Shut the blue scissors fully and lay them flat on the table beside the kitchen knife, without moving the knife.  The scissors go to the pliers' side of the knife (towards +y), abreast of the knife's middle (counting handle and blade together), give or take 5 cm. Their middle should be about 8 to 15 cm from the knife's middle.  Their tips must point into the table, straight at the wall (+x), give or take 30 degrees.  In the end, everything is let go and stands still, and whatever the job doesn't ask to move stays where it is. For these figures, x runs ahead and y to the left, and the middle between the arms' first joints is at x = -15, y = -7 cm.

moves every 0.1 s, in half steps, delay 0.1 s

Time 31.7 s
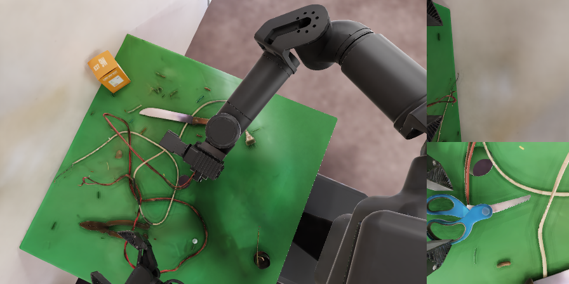C581 R498723265500600499553500585066e554627319 L433674212418526551552499585108e559668139

R457512526e477488488
R463508523502508501490
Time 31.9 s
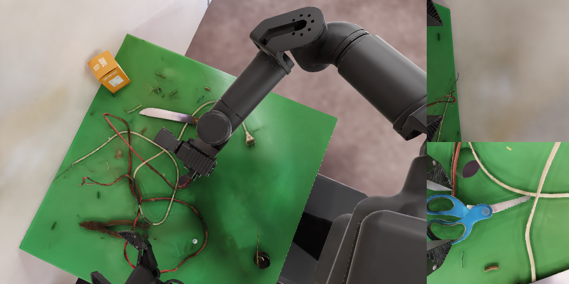C581 R493724267500600500555500583066e552627317 L433674212418526551552499585108e559668139

R466512520500510500490
R464510519500510500490
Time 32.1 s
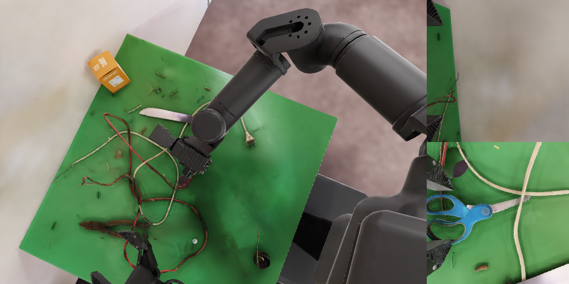C581 R490725269500600500558500582066e550626316 L433674212418526551552499585108e559668139

R470506515500510500490
R478502509500506500490
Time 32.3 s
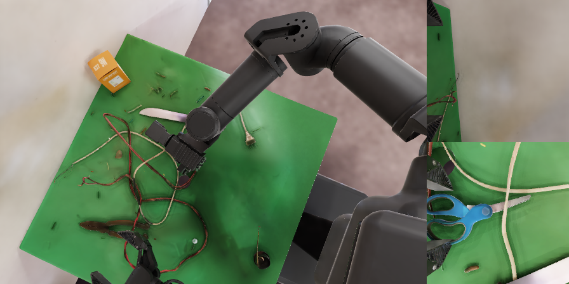C581 R487726270501600500560500580066e549627315 L433674212418526551552499585108e559668139

R485506508500506500490
R485508506
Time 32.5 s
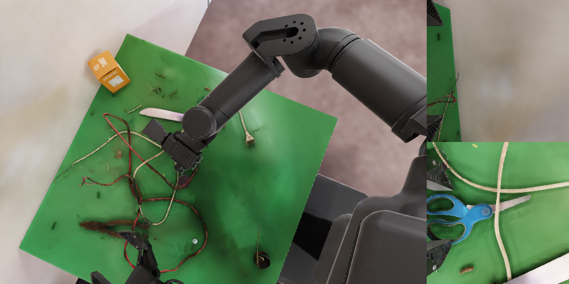C581 R486727271501600500561500579066e548627314 L433674212418526551552499585108e559668139

R485508506499506502490
R487510506500506500490
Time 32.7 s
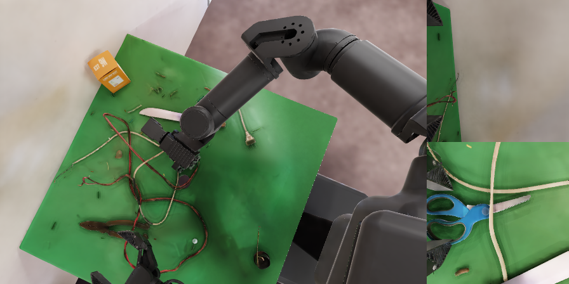C581 R484727272500600500563500578066e547627313 L433674212418526551552499585108e559668139

R489508507500506500490
R495508503
